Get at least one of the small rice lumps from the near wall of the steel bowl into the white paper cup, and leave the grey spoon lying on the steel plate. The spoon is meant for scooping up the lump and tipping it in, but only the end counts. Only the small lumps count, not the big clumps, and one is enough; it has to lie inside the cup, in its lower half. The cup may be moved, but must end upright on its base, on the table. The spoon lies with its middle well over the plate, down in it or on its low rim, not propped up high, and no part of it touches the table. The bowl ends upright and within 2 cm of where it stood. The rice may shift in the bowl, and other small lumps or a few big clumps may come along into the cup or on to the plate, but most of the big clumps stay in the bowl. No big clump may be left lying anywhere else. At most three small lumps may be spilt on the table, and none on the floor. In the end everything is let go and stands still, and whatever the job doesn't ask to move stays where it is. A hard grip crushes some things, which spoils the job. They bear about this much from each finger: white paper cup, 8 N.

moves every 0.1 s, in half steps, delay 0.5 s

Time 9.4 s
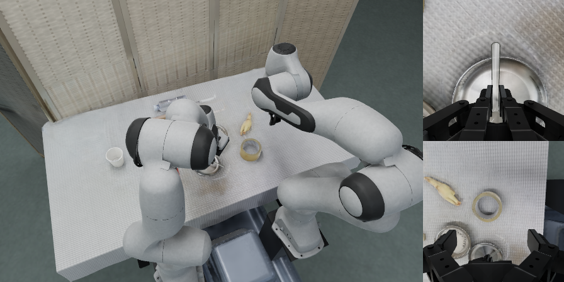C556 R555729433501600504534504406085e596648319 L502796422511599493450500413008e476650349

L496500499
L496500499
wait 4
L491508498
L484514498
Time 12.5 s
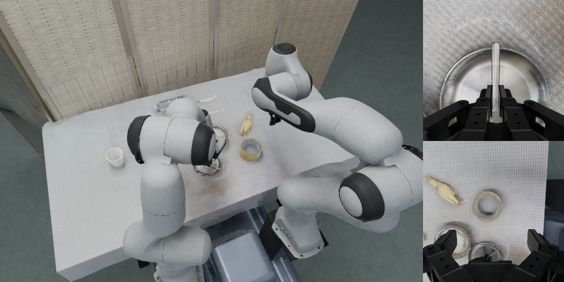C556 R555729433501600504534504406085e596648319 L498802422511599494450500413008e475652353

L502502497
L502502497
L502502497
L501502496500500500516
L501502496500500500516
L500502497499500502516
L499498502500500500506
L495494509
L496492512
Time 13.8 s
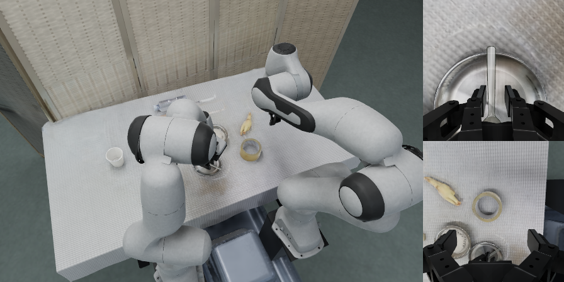C556 R555729433501600504534504406085e596648319 L499803420511599493450499414024e475652353

L499494504
L500496500
hold
L500498497
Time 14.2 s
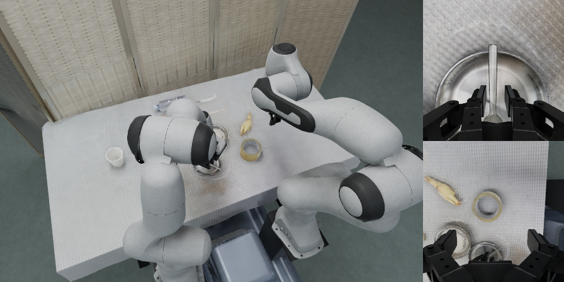C556 R555729433501600504534504406085e596648319 L499803421511599494450500413024e475652353

L500498497
L501498496
L500498497
hold
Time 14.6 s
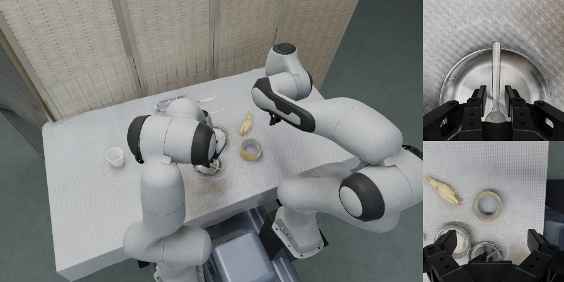C556 R555729433501600504534504406085e596648319 L499802422511599494450500413024e475652353

hold
hold
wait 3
L500472500500500500492
L500444500500500500492
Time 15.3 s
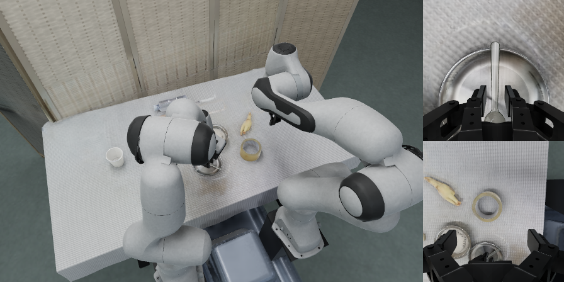C556 R555729433501600504534504406085e596648319 L499802421511599494450500413024e475652353

L505422529502494504493
L509408557505488506500
L513434597506478512500
L518468623506472515500
L521502633505470516500
L523526637502472517500
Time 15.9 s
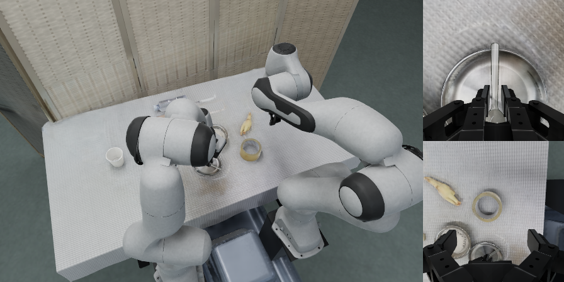C556 R555729433501600504534504406085e596648319 L499799422511599493450500413015e475651351

L520542624501476516500
L515544614501478516500
L511540590500482513500
L509532570501486511500
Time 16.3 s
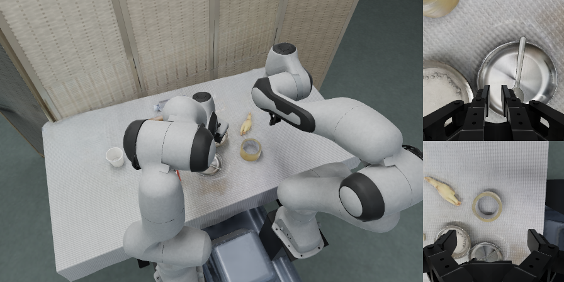C556 R555729433501600504534504406085e596648319 L501785434509600498459501409015e475649348

L504524546501490508500
L502518527501494508500
L499516514501496508500
L498516509502498507500
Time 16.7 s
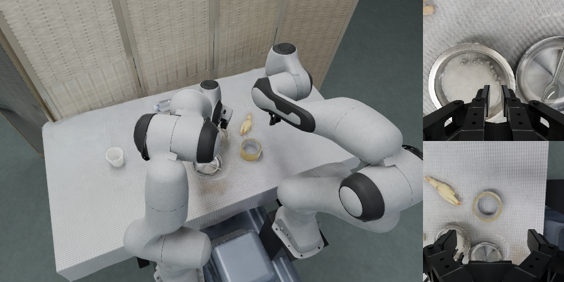C556 R555729433501600504534504406085e596648319 L503787450504600499470500405015e478655357

L498516509502498507500
L498516509502498507500
L501516508
L503512510
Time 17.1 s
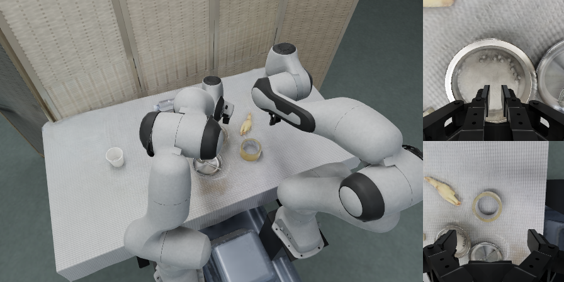C556 R555729433501600504534504406085e596648319 L504788457503600499474500404015e480659362

L502508507
L499504507
L499500504
hold
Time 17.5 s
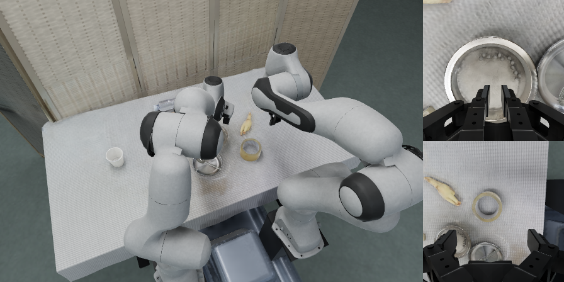C556 R555729433501600504534504406085e596648319 L504789457500600499474499403015e480660362

hold
hold
hold
hold
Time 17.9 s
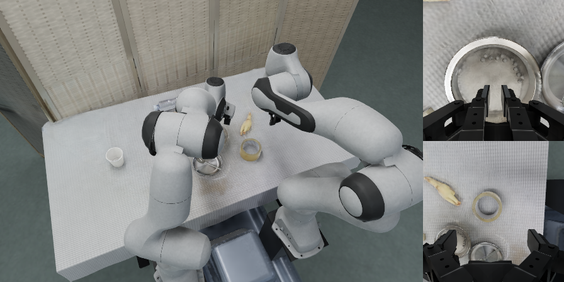C556 R555729433501600504534504406085e596648319 L504790457499600500475499403015e481661363

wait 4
L515510504498502499500
L527522508498504499500
L530524511
L533532516500506500500
L531534519
L528532519500504500500
L522528517
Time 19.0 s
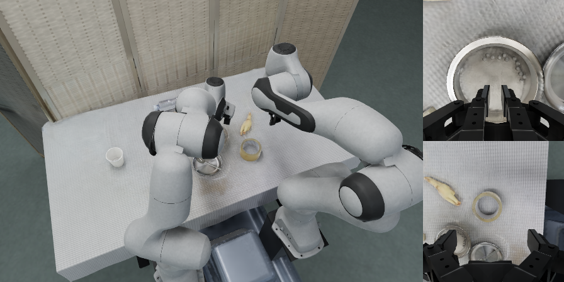C556 R555729433501600504534504406085e596648319 L505790458499600500474500403015e481661363

L520524513
L519520512
L518516509
L519512508
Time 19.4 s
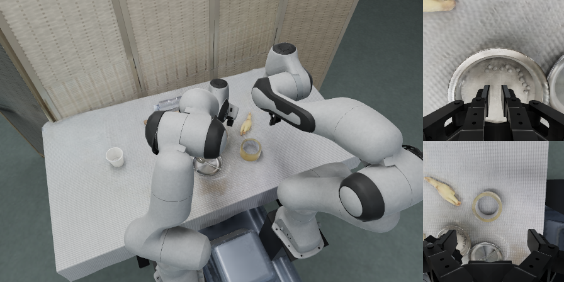C556 R555729433501600504534504406085e596648319 L508793458499600500472500404015e483663365

L521510506
L518508506
L515506507
L511506509
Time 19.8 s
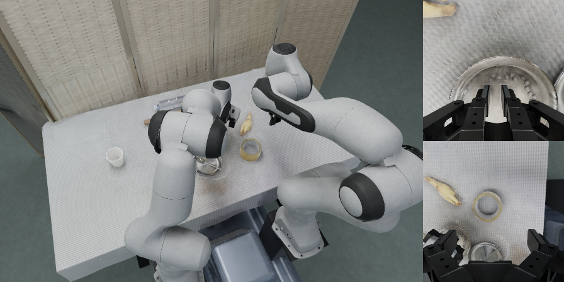C556 R555729433501600504534504406085e596648319 L511796459499600500471500404015e484665367

L508506509
L505506509
L505508509
L505508509
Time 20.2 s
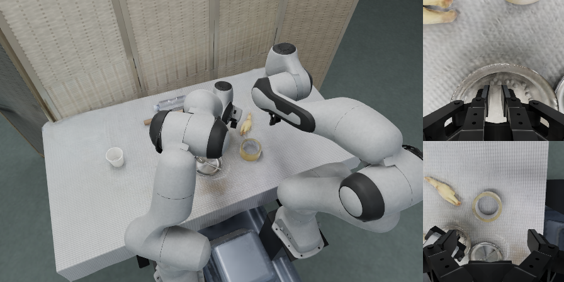C556 R555729433501600504534504406085e596648319 L512797458499600500471500404015e485665367

L504506505
L502504504
hold
hold
hold
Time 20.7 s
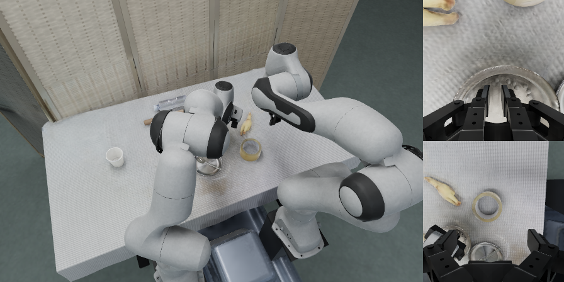C556 R555729433501600504534504406085e596648319 L513797459499600500471500404015e485666367

hold
L489490494498506499500
L481482492498510499500
L476480489498524499500
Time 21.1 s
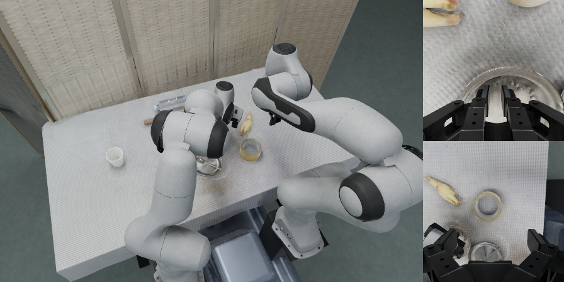C556 R555729433501600504534504406085e596648319 L514798460499600500471500404015e485667368

L474480485500538500500
L475482480500548500500
L477482474499552502500
L477484467497554500500
L477486462497556500500
L475486458497556500500
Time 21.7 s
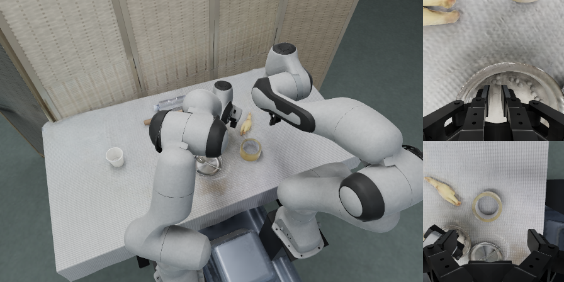C556 R555729433501600504534504406085e596648319 L512798460500600500466500406015e484667368

L472484458500556500500
L472484458500556500500
L474484459500556500500
L475484460500556500500
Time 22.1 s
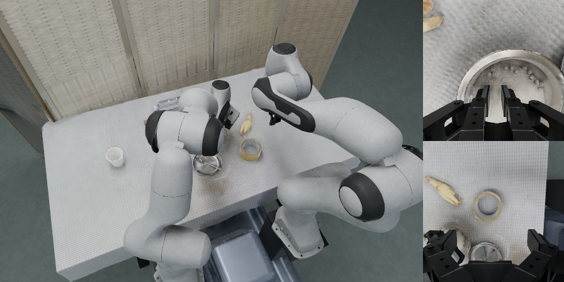C556 R555729433501600504534504406085e596648319 L510797461500600501444500417015e481666369

L477486462501556498500
L477490462503552500500
L477494462503548500500
L482498461502534501500
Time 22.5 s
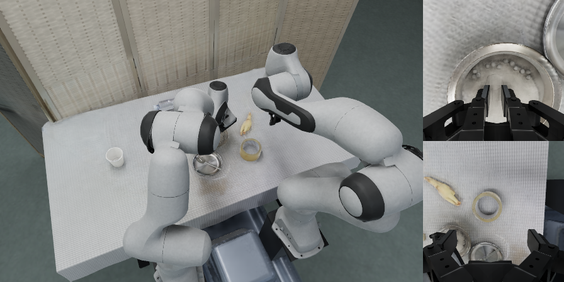C556 R555729433501600504534504406085e596648319 L507797458500600499424499435015e478665368

L490500461500522500500
L494500465502512501500
L495496464502508501500
L496496459500506500500
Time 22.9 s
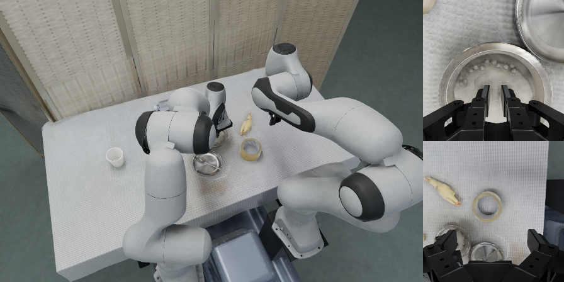C556 R555729433501600504534504406085e596648319 L505797457500600499410500457015e476664367

L496496459
L495496461
L494496465
L493496467
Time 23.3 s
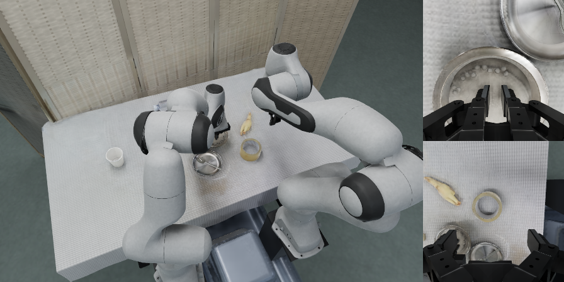C556 R555729433501600504534504406085e596648319 L504798455500600499406500465015e475664367

L493496469
L494498472
L495498484
L496498495
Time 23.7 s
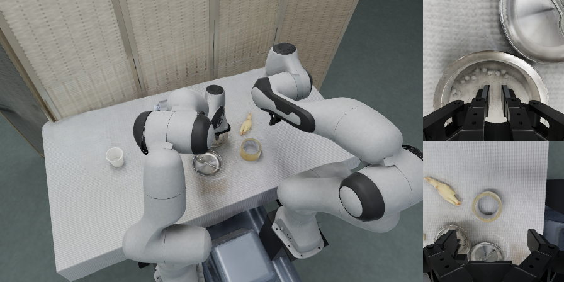C556 R555729433501600504534504406085e596648319 L505798454500600500406500466015e475663367

hold
L499500507
L501502506
L501502506
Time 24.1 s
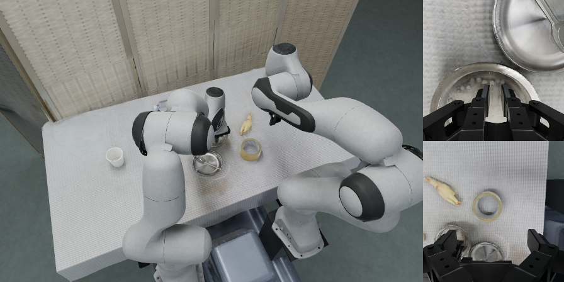C556 R555729433501600504534504406085e596648319 L504798450499600500405499467015e474661365

L501502506
L501502506
L504502505
L504502505
L504502505
L504502505
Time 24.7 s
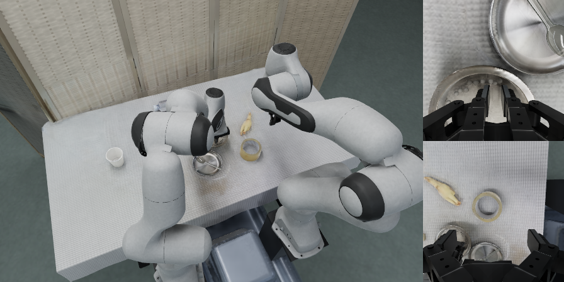C556 R555729433501600504534504406085e596648319 L504797449499600500405499468015e474660364

L506498515500486500500
L509496525500472500500
L507498523502474501500
L511502519499466502500
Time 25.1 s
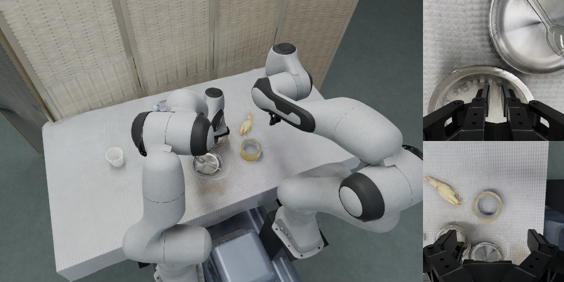C556 R555729433501600504534504406085e596648319 L503797449500600500405500467015e474660364

L515506509498460503500
L519508505496452502500
L520508503496450502500
L522508502496448502500
L520508500496448505500
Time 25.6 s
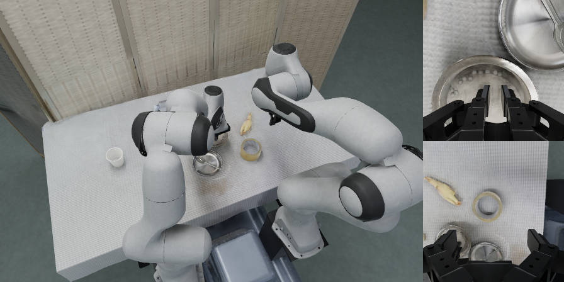C556 R555729433501600504534504406085e596648319 L504796452501600501409501459015e475661364

L517510501496452505500
L517514501495456504500
L513512500496470502500
L507510501496480502500
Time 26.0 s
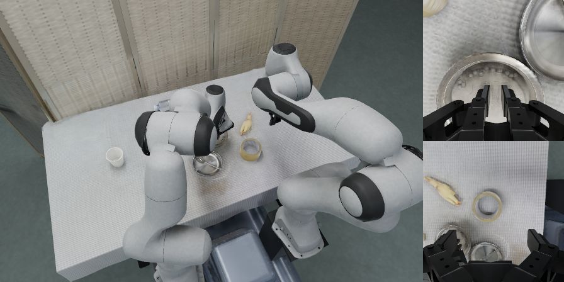C556 R555729433501600504534504406085e596648319 L506796453501600501420502440015e477661364

L503508500498488503500
L500506500498492503500
L503506500498494503500
L503506500498496503500
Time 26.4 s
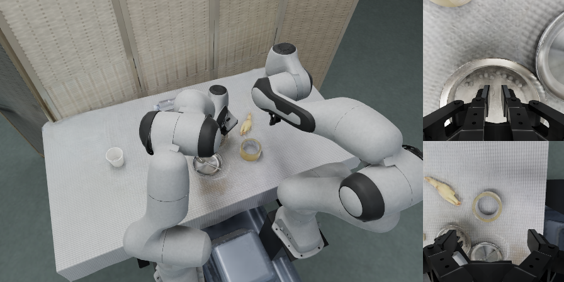C556 R555729433501600504534504406085e596648319 L508796453501600502434502425015e479662364

L503506500
L503504500
hold
hold
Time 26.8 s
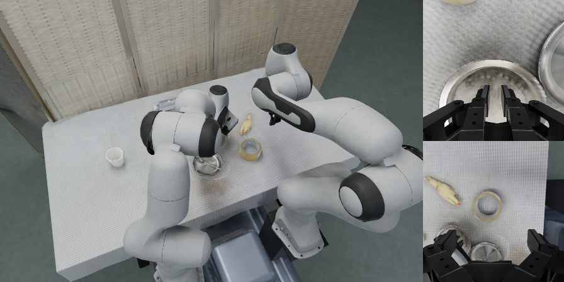C556 R555729433501600504534504406085e596648319 L509797454501600501439502421015e480662365

L497500500
L496500499
hold
hold
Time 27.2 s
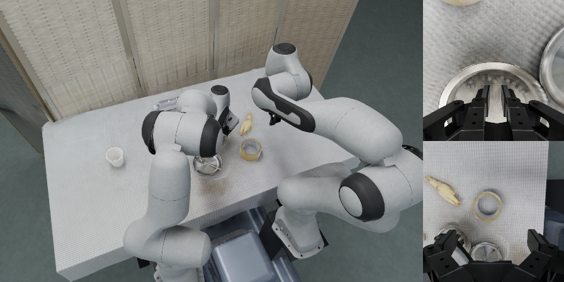C556 R555729433501600504534504406085e596648319 L510797453500600500440500420015e480663365

hold
L500500497
L504500495
L506500495
L509500492
L510500490
L510500490
L507500491
L503500492
L501500493
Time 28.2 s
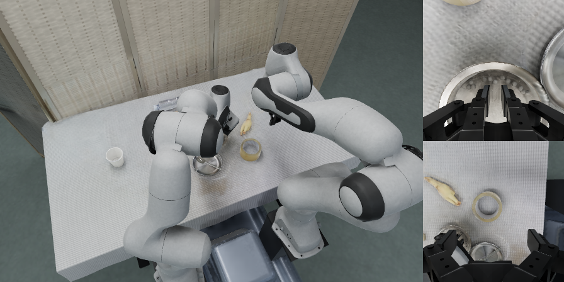C556 R555729433501600504534504406085e596648319 L510798453500600500440500420015e481663365

L498500493
L499500494
L501500493
L499500494
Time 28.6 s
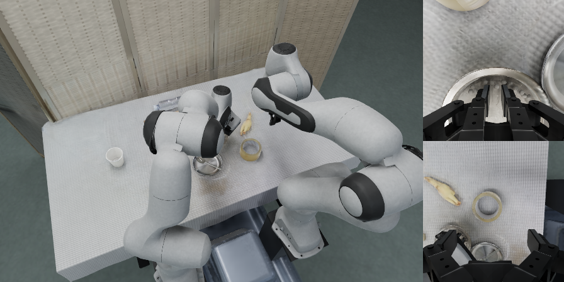C556 R555729433501600504534504406085e596648319 L511798453500600500440500420015e481663365

L501500496
L501498496
L501498496
L500498497
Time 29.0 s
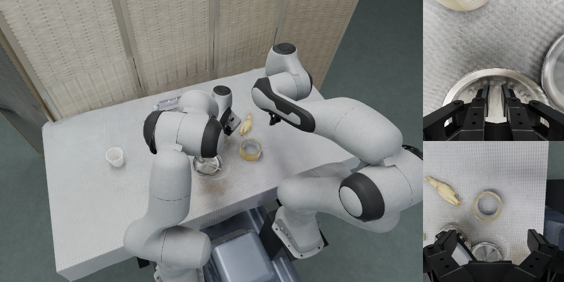C556 R555729433501600504534504406085e596648319 L511798453500600500440500420015e481663365

hold
hold
hold
hold
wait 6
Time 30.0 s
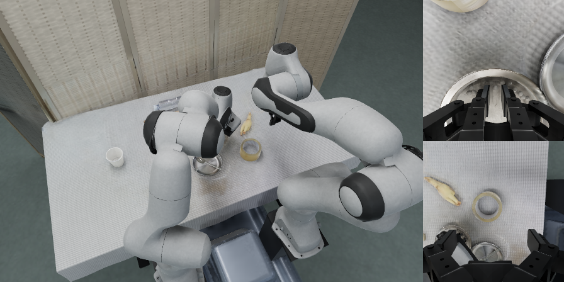C556 R555729433501600504534504406085e596648319 L511798452499600500440500420015e481663365

hold
hold
L500498503500500500484
L500498503500500500484
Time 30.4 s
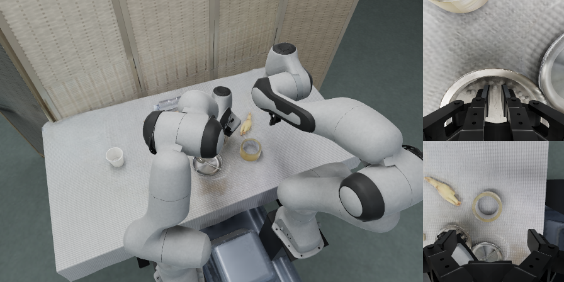C556 R555729433501600504534504406085e596648319 L511798452500600500440500420015e481663365

L500500503500500500487
L502500501500500500494
L502500501500500500494
L502500501500500500494
L502472501
L502442501
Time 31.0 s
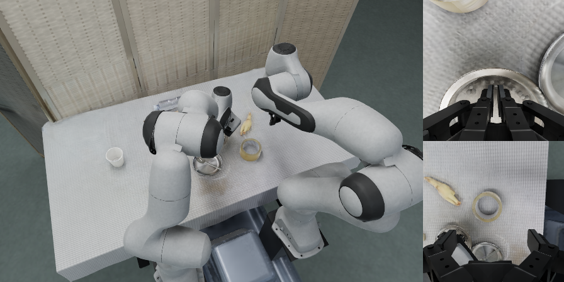C556 R555729433501600504534504406085e596648319 L511798452500600500440500420006e481662365

L491400498
L481370492
L439384480
L403412468
L370456455
L357490446494502498494
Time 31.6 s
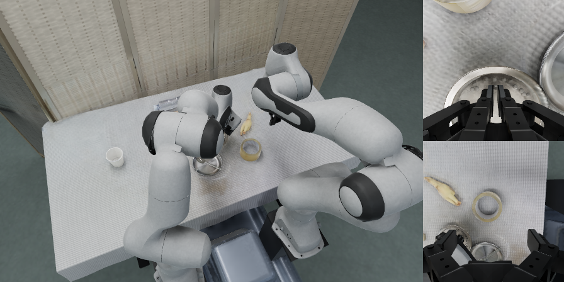C556 R555729433501600504534504406085e596648319 L512794453500600501440501420006e480661363

L355506445494502498494
L360508449496502495494
L366506457499502494494
L370502459501502493494
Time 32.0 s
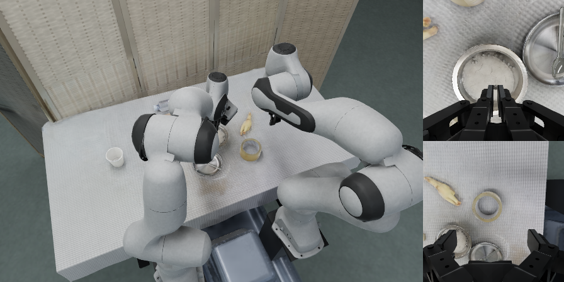C556 R555729433501600504534504406085e596648319 L503777453498600503441501419006e476653355

L368500461501502493494
L370498462501502493494
L369498464502500494494
L370498465502500494494
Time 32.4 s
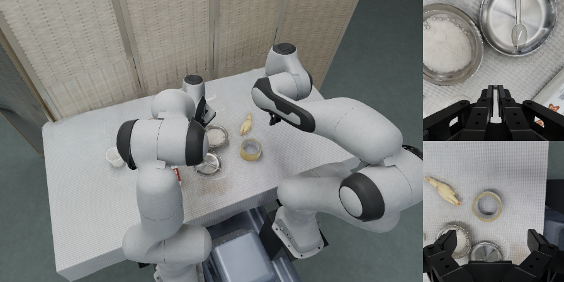C556 R555729433501600504534504406085e596648319 L479777446497600500441498419006e470649349

L370500465502502494494
L369500466502502494494
L368500468502502494494
L369502469502502494494
